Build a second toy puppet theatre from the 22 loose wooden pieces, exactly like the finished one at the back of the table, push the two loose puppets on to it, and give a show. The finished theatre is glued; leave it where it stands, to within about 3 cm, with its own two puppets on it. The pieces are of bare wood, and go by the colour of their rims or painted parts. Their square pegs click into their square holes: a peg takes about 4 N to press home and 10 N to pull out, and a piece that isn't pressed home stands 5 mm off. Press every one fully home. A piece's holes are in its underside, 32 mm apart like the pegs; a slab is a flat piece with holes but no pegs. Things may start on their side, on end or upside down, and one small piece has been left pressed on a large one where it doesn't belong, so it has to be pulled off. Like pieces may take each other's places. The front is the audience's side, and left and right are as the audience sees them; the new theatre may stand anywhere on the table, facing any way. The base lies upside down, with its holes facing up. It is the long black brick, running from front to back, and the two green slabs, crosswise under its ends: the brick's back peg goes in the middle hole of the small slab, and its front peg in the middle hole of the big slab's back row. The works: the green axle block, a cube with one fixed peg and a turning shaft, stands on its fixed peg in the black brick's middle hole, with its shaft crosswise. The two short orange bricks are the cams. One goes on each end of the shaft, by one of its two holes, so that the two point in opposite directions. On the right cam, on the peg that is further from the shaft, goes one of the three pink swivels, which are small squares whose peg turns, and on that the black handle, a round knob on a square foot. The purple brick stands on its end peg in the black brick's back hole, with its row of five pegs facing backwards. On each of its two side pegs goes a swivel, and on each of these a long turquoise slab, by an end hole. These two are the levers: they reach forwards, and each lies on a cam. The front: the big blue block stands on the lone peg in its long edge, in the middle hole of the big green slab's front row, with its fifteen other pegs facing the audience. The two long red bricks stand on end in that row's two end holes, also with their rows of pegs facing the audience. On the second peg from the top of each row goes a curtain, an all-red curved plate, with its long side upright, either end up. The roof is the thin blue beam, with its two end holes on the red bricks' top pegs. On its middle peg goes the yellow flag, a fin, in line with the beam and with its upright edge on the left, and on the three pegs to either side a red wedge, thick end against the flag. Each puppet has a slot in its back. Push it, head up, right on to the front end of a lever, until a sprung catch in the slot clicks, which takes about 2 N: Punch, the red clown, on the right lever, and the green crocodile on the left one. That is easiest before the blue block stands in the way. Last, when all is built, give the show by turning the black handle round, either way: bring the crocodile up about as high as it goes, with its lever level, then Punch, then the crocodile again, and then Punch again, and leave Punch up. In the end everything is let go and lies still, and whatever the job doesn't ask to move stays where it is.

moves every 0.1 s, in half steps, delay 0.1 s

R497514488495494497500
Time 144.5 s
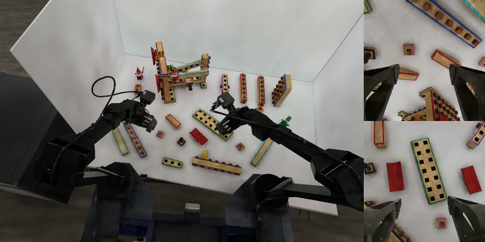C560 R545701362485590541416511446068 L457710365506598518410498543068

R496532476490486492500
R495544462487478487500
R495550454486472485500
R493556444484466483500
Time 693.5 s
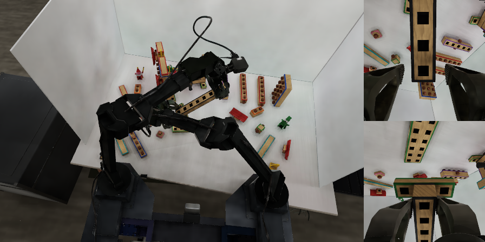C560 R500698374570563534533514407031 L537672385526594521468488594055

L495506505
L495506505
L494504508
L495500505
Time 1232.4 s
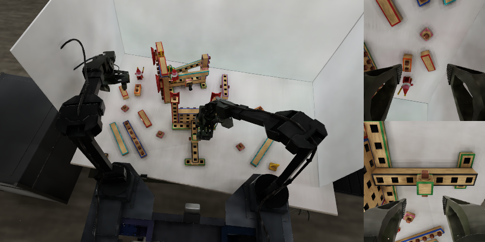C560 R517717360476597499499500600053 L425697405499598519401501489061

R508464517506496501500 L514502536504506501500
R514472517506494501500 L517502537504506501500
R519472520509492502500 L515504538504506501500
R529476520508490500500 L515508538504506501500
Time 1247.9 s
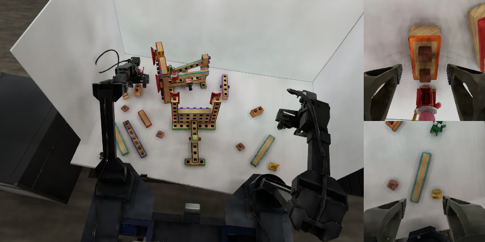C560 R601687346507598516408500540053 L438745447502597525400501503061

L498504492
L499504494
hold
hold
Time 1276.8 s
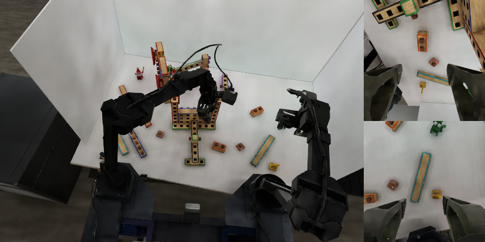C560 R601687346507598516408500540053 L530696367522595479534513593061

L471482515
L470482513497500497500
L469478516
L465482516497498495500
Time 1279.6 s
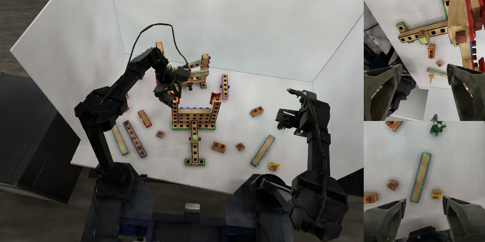C560 R601687346507598516408500540053 L494686379536586465539520590061

L463488500498498490500
L464486502498498490500
L463486500498500490500
L463486500498500490500
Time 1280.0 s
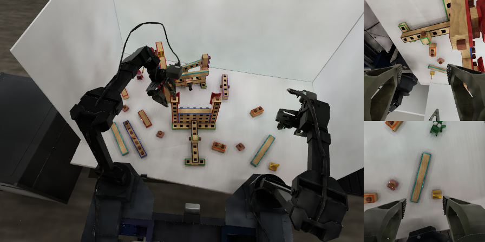C560 R601687346507598516408500540053 L489684379541584464540519590061

L469488501498498492500
L469490499500498490500
L467492498499498488500
L463494498499498488500
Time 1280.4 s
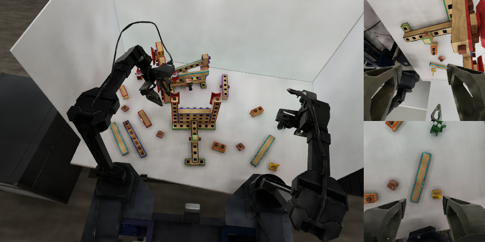C560 R601687346507598516408500540053 L484683380545581463541517589061

L463492498499498488500
L463494500501498487500
L465494500501498485500
L465492498499498486500
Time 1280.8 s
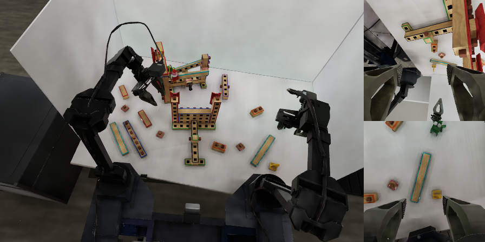C560 R601687346507598516408500540053 L478682380551578464542514589061

L471494499500498490500
L479506499500498492500
L482516500500498490500
L481522505502498489500
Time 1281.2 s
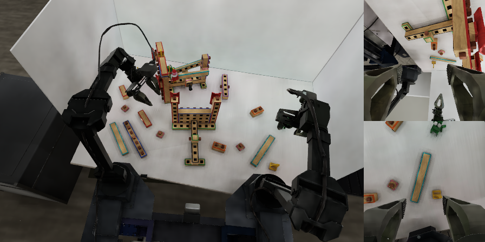C560 R601687346507598516408500540053 L473683380555575465543511590061

L479526505499498488500
L478530503498496490500
L479532505498496490500
L477532505498496490500
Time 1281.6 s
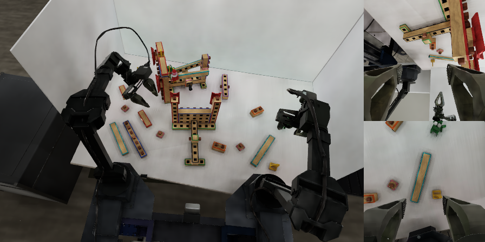C560 R601687346507598516408500540053 L470686381560573466543506590061

L482524502498498490500
L488528501499498494500
L492532502499496494500
L494536499497498495500
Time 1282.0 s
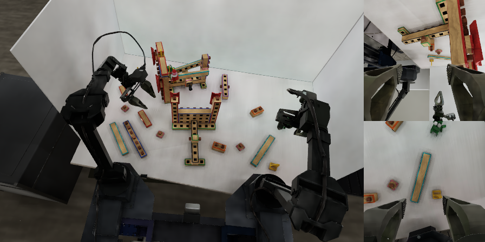C560 R601687346507598516408500540053 L468691382563571467543504590061

L492536502497496497500
L490538500497496497500
L492538502497496497500
L492536502497496495500
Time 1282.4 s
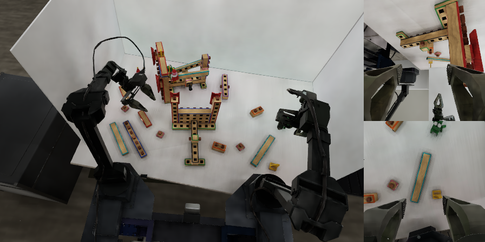C560 R601687346507598516408500540053 L467697382564570468542503591061

L492532500
L493532497
L497534495
L499536494
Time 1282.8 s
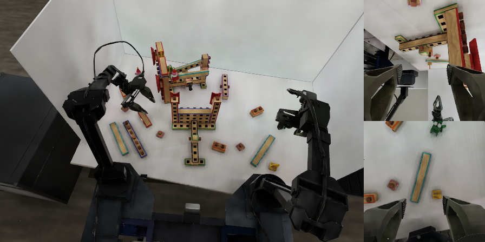C560 R601687346507598516408500540053 L466702383565569468542502591061

L497538495
L497538495
L497538495
L497538495
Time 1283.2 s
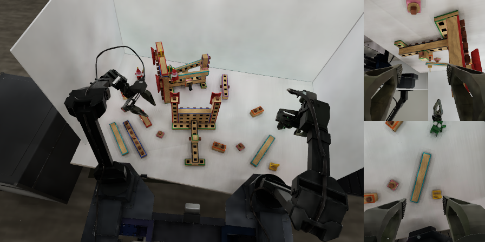C560 R601687346507598516408500540053 L466708383565569468542502591061

L495534495
L497532495
L496534491
L497536488498498500500
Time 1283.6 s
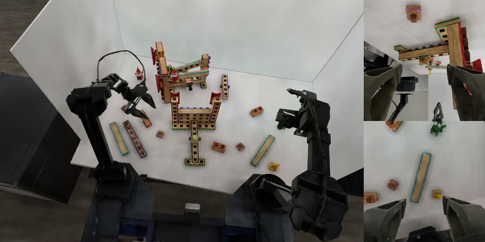C560 R601687346507598516408500540053 L466713382565569468542502591061

L497536486
L495536489
L497536488
L497536488
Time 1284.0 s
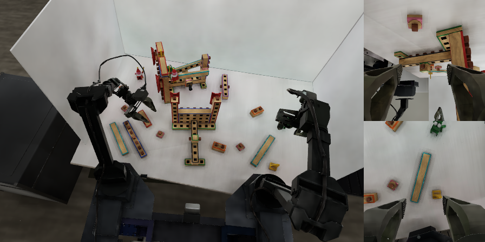C560 R601687346507598516408500540053 L466719381565570469541502591061

L496532491496498499500
L497532486
L496534484494500501500
L498534484
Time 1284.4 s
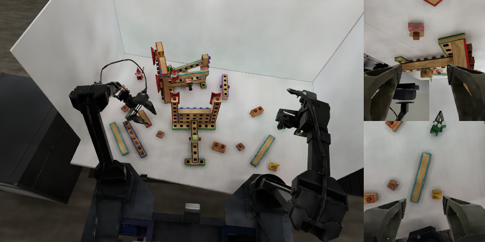C560 R601687346507598516408500540053 L466724380564570469541502591061

L499534480
L500532482
L500530482
L502528483
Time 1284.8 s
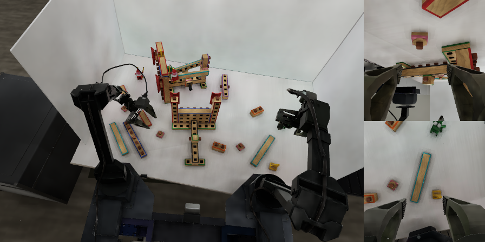C560 R601687346507598516408500540053 L465730379564570468542503591061

L502524481496502499500
L503522485
L501516485
L505514486
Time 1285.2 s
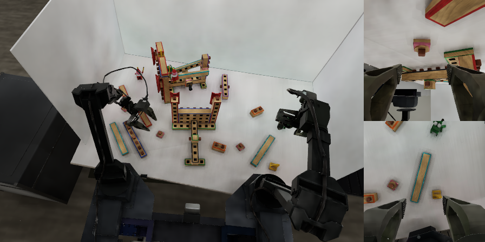C560 R601687346507598516408500540053 L465733378563571468542503591061

L507514486
L509514486
L511514485
L509512486
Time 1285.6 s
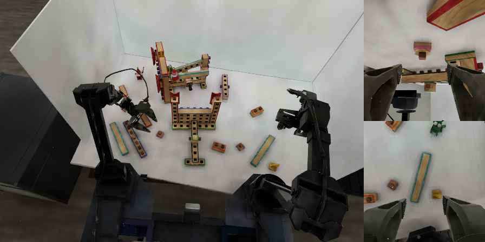C560 R601687346507598516408500540053 L466735377563571468542503591061

L509512484
L507510486
L510512483
L510512483496502499500
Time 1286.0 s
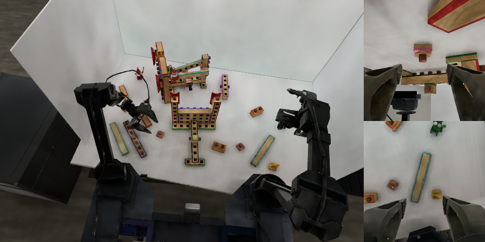C560 R601687346507598516408500540053 L467737376564571469542503591061

L510510483
L509510484
L507510486
L509510484
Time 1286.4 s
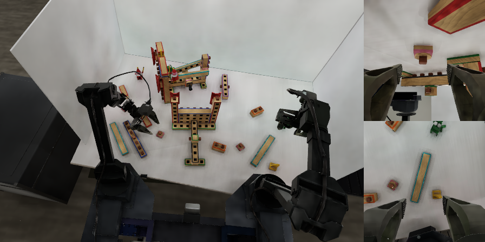C560 R601687346507598516408500540053 L468738376563571468542503591061

L507510484
L507508486
L505506486
L503502487
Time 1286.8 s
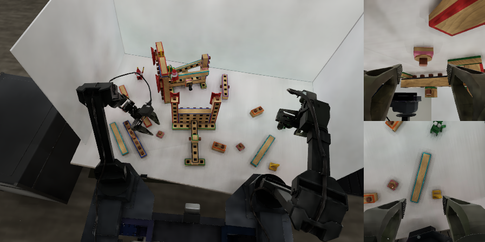C560 R601687346507598516408500540053 L469739375563571468542503591061

L502502489
L502502489
L503502487
L503502487
L501502487
L504502489
L502502489
L503502487
L504502489
L502502489
L501502487
L504502489
L503502487
L501502487
L502502489
L503502487
L504502489
L504502489
L504502489
L504502489
L502500489
L502502489
L502502491
L503500493
L501500494
L506506488494502501500
L511510487495502503500
L517514484495502503500
